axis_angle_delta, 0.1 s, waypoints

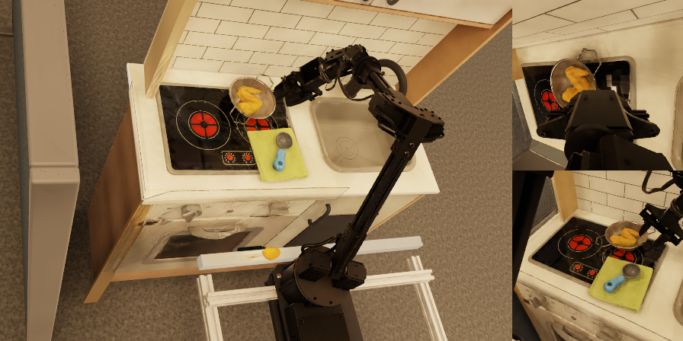R 376 -46 57, 3 46 -89, -8 -89 -46, 30. Camera -208 498 864, 41 -44 -80, -19 -90 40

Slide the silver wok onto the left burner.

position: -0.1 0.7 -0.6; rotation: -0.94 -0.15 -0.30 0.8; gripper: 2.5
